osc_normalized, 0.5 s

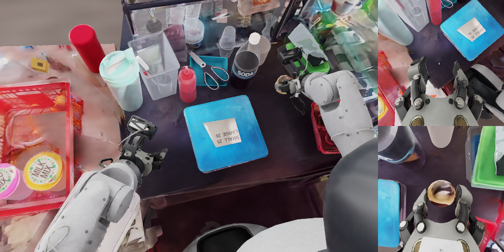R 542 -329 102, 57 3 -82, 6 -100 0, 66. L 417 182 207, 53 -48 -71, -67 -75 1, 59. Camera 175 152 954, 34 -11 -93, -30 -95 0

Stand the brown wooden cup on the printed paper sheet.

[-0.047, 0.044, 0.049, 0.000, 0.000, 0.000, 0.24, -0.003, 0.013, -0.001, 0.000, 0.000, 0.000, 0.01]
